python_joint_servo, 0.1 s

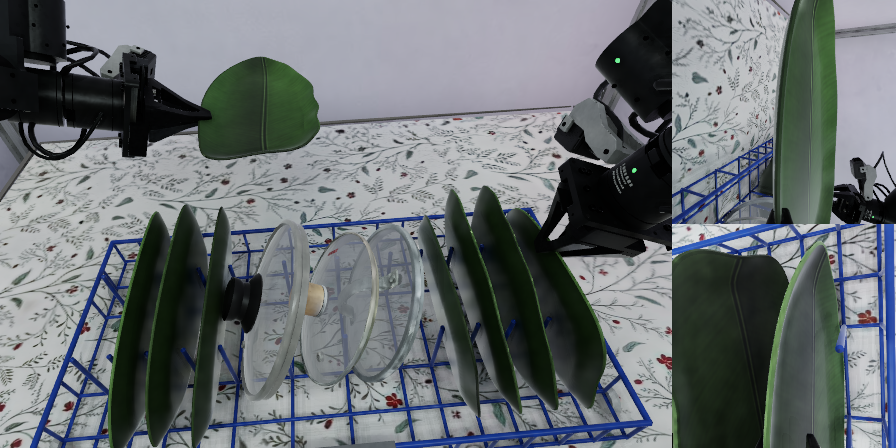R joints 23 87 71 -53 -11 32, 301 -237 154, 25 29 -92, -8 -94 -32, 19. L joints -14 121 99 -15 50 -53, 500 142 207, 30 -87 -39, 2 -40 92, 2. Camera 37 -11 486, 69 -1 -73, -6 -100 -3
right.servo_j([0.402, 1.523, 1.233, -0.930, -0.185, 0.555])
right.gripper.move(0.019)
left.servo_j([-0.247, 2.105, 1.720, -0.270, 0.880, -0.923])
left.gripper.move(0.002)

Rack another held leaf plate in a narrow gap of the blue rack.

right.servo_j([0.390, 1.509, 1.328, -1.094, -0.196, 0.519])
right.gripper.move(0.020)
left.gripper.move(0.000)
